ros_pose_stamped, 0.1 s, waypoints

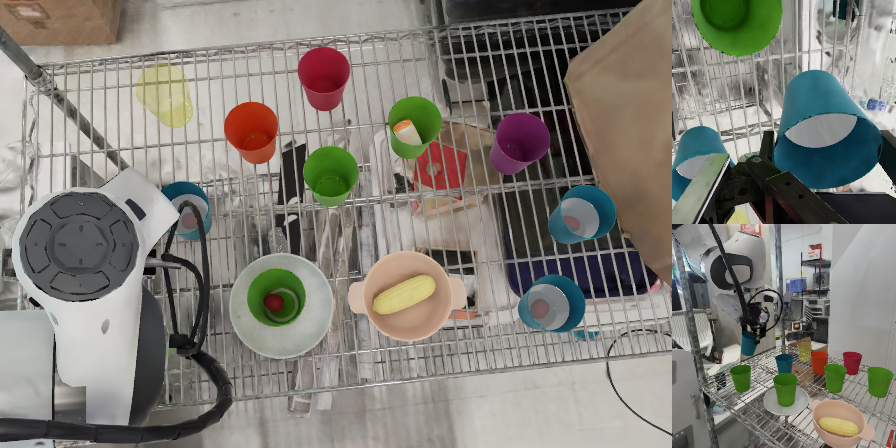R 685 271 171, 17 36 -92, 0 93 37, 75. Camera 531 -2 855, 25 -2 -97, -8 -100 0
pose: {position: {x: 0.6850, y: 0.2712, z: 0.1714}, orientation: {x: 0.015, y: 0.979, z: 0.186, w: 0.083}}
gripper: {position: 0.0748}

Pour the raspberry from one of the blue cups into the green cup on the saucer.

pose: {position: {x: 0.6928, y: 0.2939, z: 0.1549}, orientation: {x: -0.083, y: 0.979, z: 0.165, w: 0.086}}
gripper: {position: 0.0342}
